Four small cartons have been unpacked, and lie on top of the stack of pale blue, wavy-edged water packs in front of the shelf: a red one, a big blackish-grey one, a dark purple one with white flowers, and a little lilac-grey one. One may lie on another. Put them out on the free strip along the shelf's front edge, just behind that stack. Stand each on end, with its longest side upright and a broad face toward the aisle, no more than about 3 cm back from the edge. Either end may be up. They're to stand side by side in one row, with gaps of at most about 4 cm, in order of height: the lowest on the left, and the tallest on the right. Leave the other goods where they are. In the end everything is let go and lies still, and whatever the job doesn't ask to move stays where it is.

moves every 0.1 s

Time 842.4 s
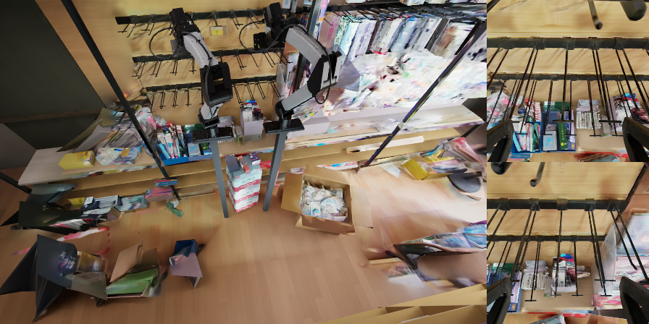C553 R528608517486555582598499518099 L436609502484556582598499519098

L505507499499503501500
L511514498497505503500
L518523496495509505500
L523526494495513508500
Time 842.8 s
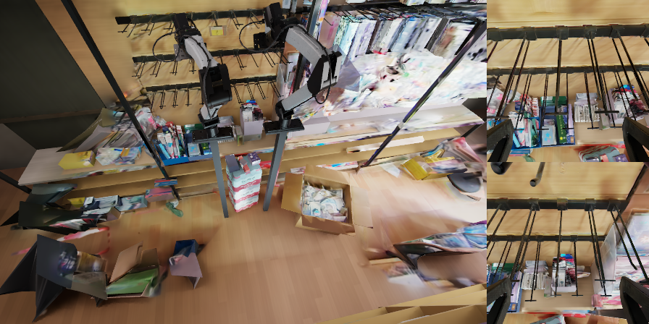C553 R528608517486555582598499518099 L440615501489560579599501513098

L522527494495513509500
L522528494495514509500
L522529495495514510500
L520527496496514510500
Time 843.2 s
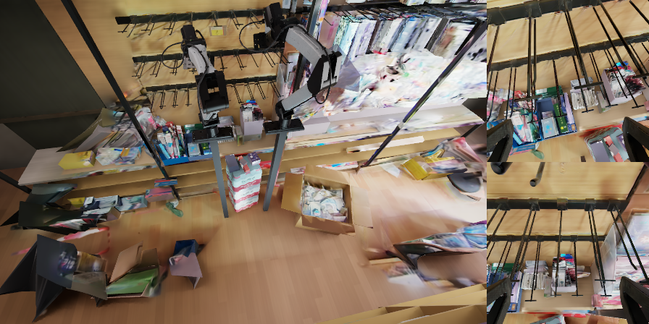C553 R528608517486555582598499518099 L448627498497566575600507498098

L520528497496515510500
L519529498496516510500
L518528498496515509500
L518528499496515509500
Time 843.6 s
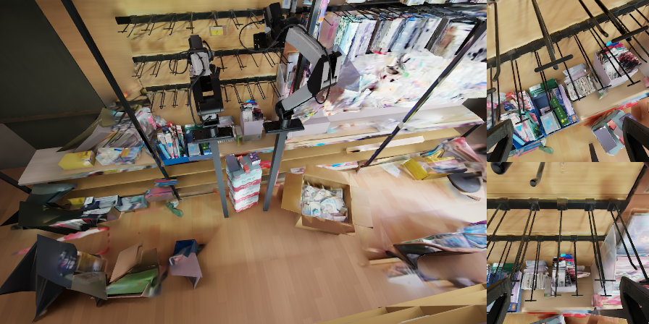C553 R528608517486555582598499518099 L454638497503571570598513482098

L519529500497516509500
L517527500497515508500
L517529500496516508500
L519531501495517508500
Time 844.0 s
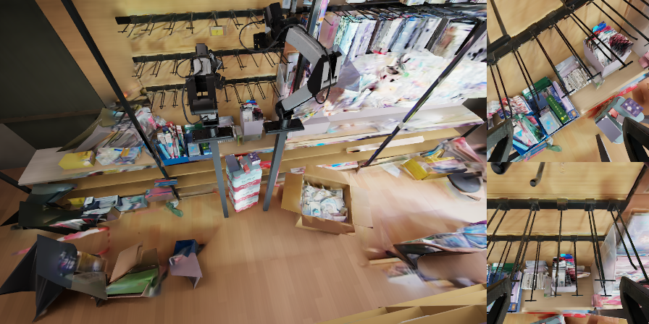C553 R528608517486555582598499518099 L460648496510575566592518466098

L517528501496515508500
L517530500495516508500
L518532500495517508500
L515527500496515507500
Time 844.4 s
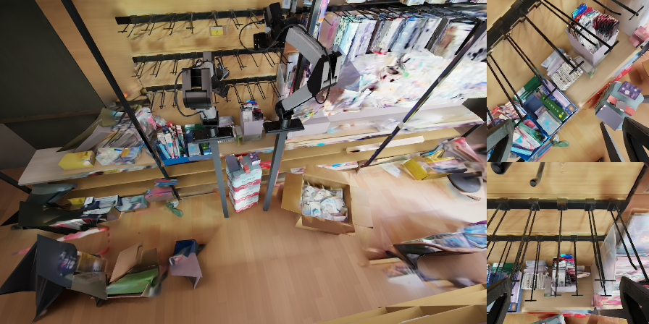C553 R528608517486555582598499518099 L468661496516581556582520447098

L516529499496516507500
L517530500496518508500
L515527499496516507500
L515529498495517507500
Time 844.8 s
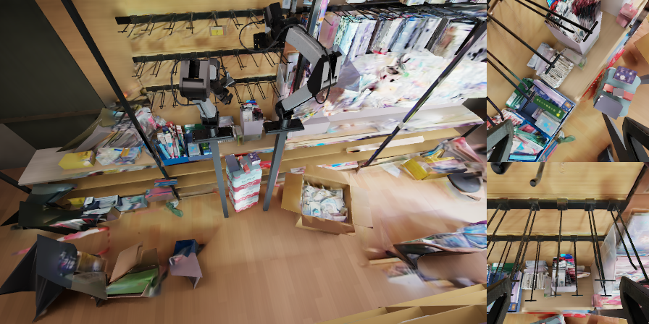C553 R528608517486555582598499518099 L473671495519586548571521433098

L517530499496518507500
L514526498496516506500
L514528496496517507500
L515530498497519507500
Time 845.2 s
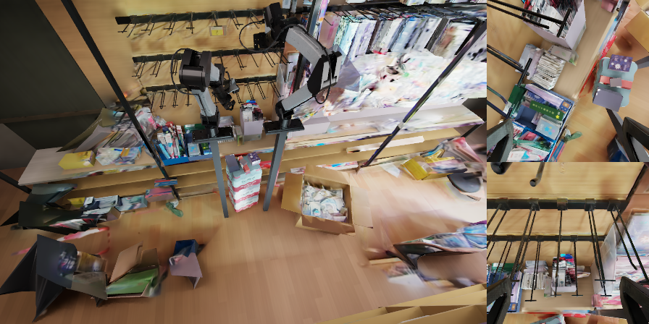C553 R528608517486555582598499518099 L477681494522589539557521420098

L513526497497516506500
L512529494496517507500
L514531496498520507500
L511526495498517506500
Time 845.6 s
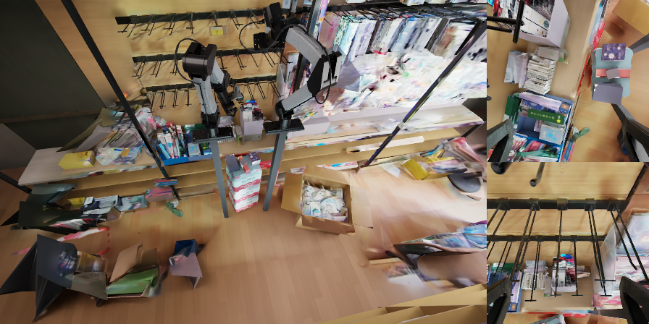C553 R528608517486555582598499518099 L482691492522593530540520411098

L510528492497518506500
L512530495498520506500
L510525495498517505500
L510527492497519506500
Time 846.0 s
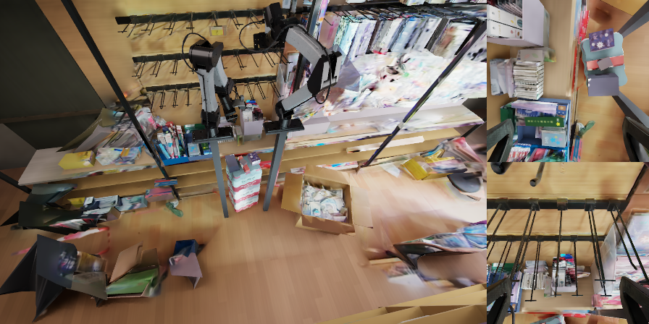C553 R528608517486555582598499518099 L485701490522595522523517404098

L512530495499521505500
L509525495499517504500
L509526495499519505500
L512528497500522504500
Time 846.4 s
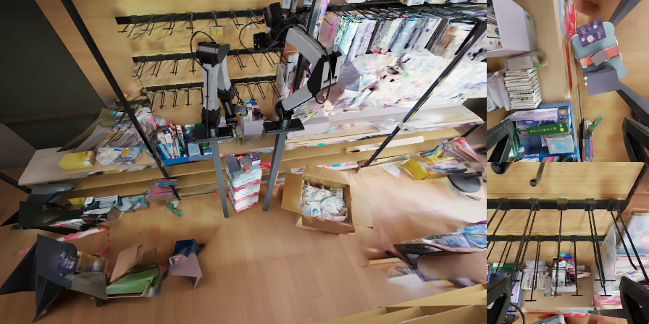C553 R528608517486555582598499518099 L487709487521596517507516401098

L509523497500518504500
L511524501501519503500
L514527505503522502500
L512523503502518502500
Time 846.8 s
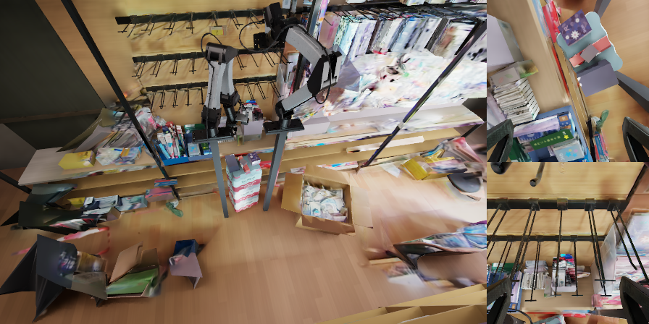C553 R528608517486555582598499518099 L488720482518598508485511402098

L511525499502519503500
L513529502503522502500
L510524501502518502500
L509526498502519502500
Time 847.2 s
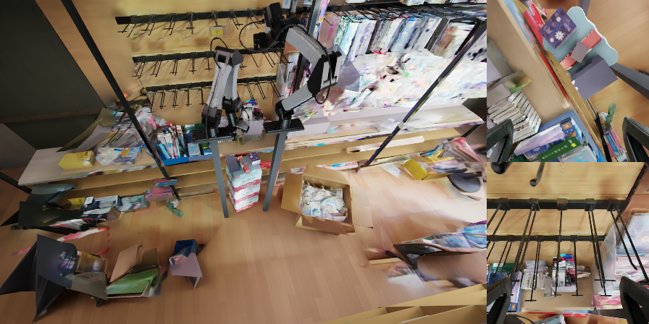C553 R528608517486555582598499518099 L490729480516599504467510406098

L512530499503522502500
L510526499502518502500
L508528495502519502500
L510531497503521501500
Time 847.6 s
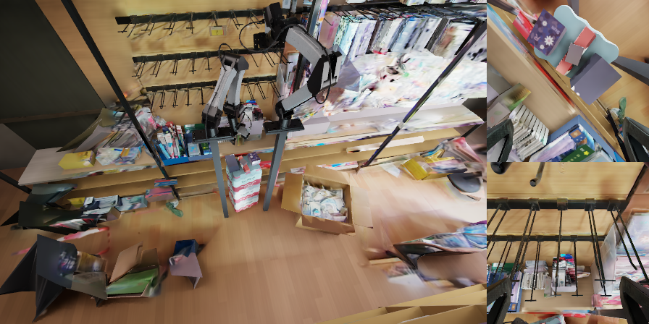C553 R528608517486555582598499518099 L492738477515599502449509414098

L509527497502518501500
L507526493502519501500
L508525496503518500500
L507527494502518500500
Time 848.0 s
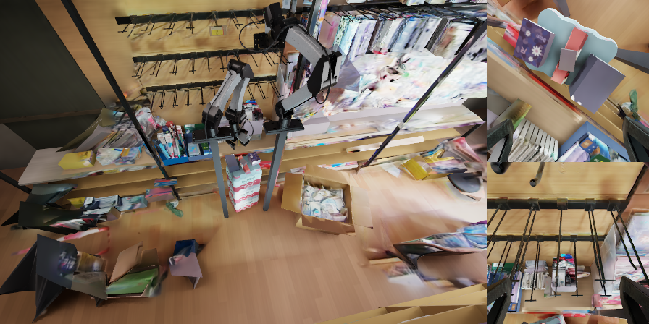C553 R528608517486555582598499518099 L493746474513599500436509423098

L505519496501513500500
L505515498502511500500
L506514499503510499500
L506515498502510499500
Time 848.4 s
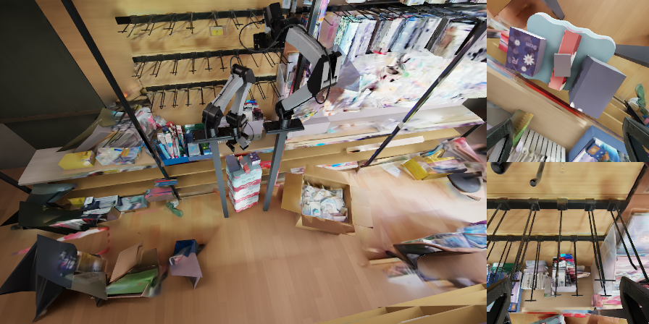C553 R528608517486555582598499518099 L493752471512599499427508432098

L504513497501508500500
L505511499501507500500
L506509502502506499500
L505509502502506499500
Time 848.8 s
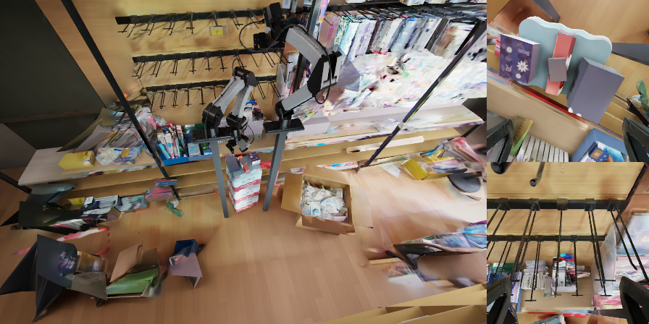C553 R528608517486555582598499518099 L493754470511599498423508437098

L504509500502506499500
L504510499501506499500
L504508500501505499500
L505506502501503499500
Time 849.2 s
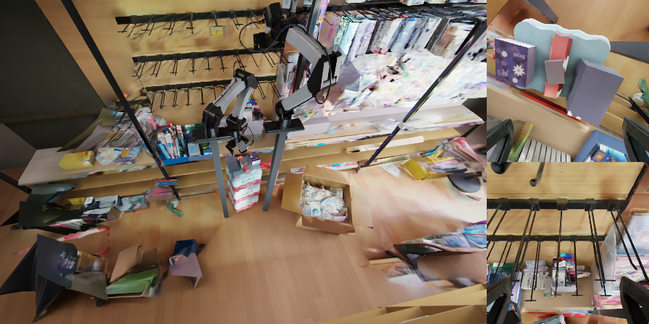C553 R528608517486555582598499518099 L492756468511599498421507440098

L505504503502502499500
L505503504
L504503503
L504503502
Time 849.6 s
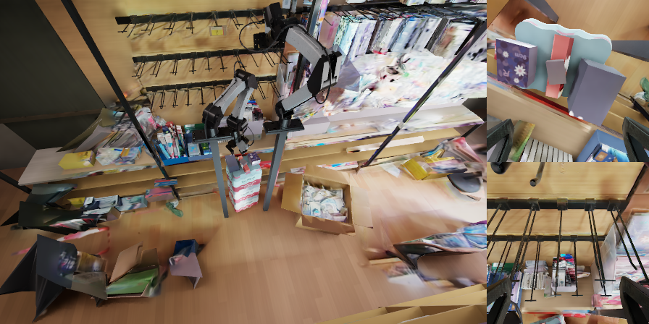C553 R528608517486555582598499518099 L493756469511599498420508440098

L504503502
L502502502
hold
hold
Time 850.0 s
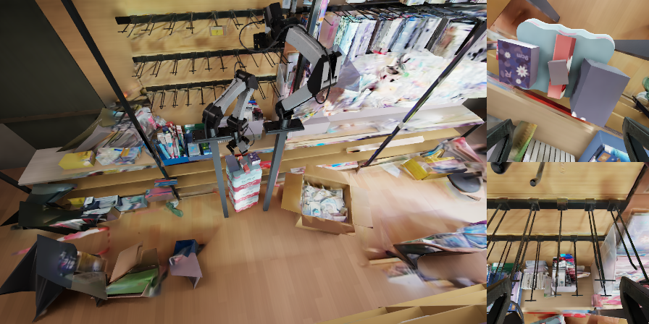C553 R528608517486555582598499518099 L494757469512599499420509441098

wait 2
L504506500500500501495
L508512500501499503495
L514523498502497506490
L517530496502495509490
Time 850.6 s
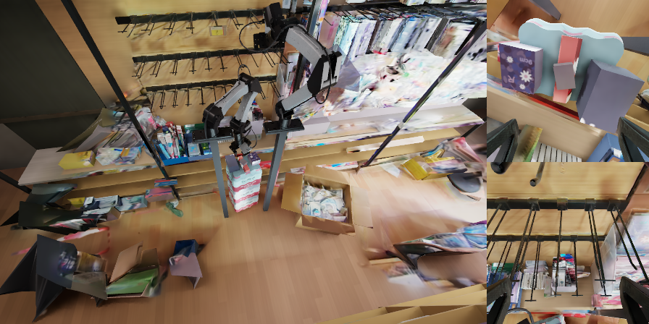C553 R528608517486555582598499518099 L498763470509600501418508444087

L513528496502493509490
L513528498504491509490
L513528499504490509490
L512525499504490508490
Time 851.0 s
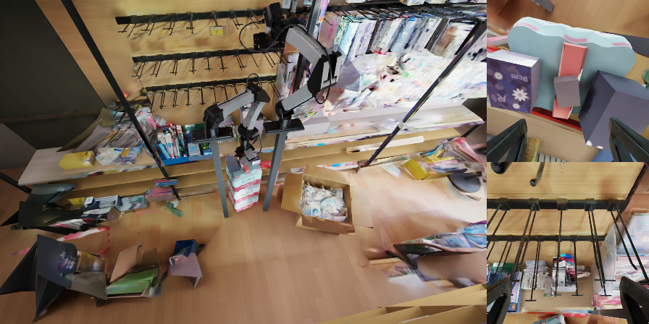C553 R528608517486555582598499518099 L504773468500600504419502442072

L508522499505490507490
L505519500505491506492
L503517498504493506500
L500512499503494504500
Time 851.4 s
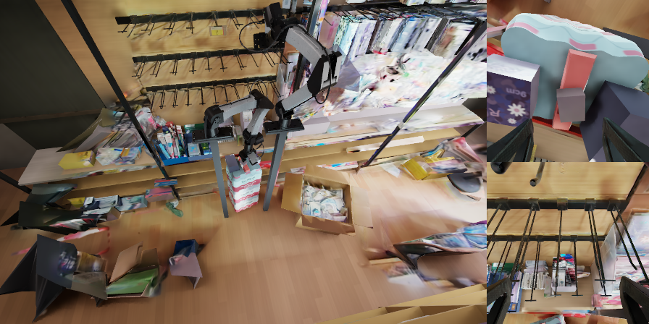C553 R528608517486555582598499518099 L507780467494600507421500438062

L499510501502495503500
L497509502501495502500
L496509502501496502500
L496508501501497502500
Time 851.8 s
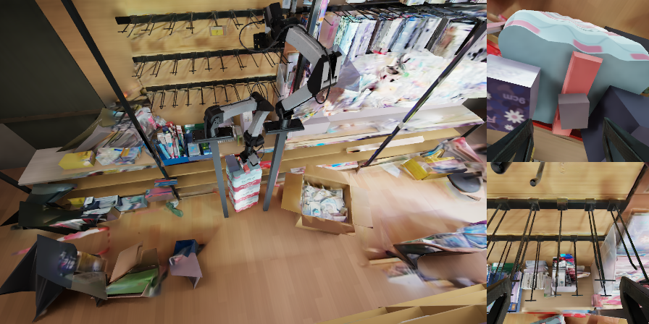C553 R528608517486555582598499518099 L507783468493599509423500437062

L495508502500497502500
L495508502500498502500
L495506502
L496503501
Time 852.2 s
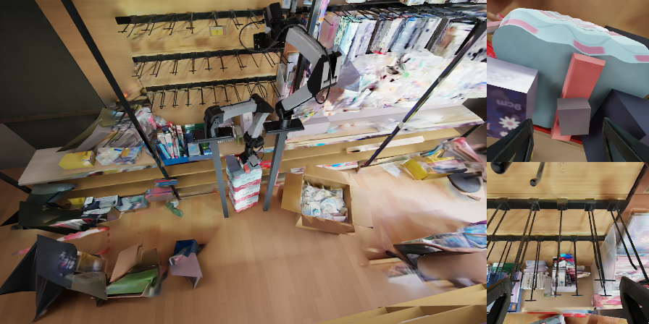C553 R528608517486555582598499518099 L507785468493599509423500436062

L496501501
L496501501
L496501501
L496500501
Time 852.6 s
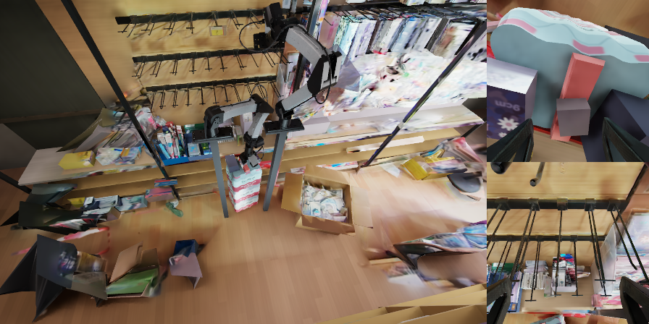C553 R528608517486555582598499518099 L507786468492599509423500436062

L496500501
L498500501
hold
hold
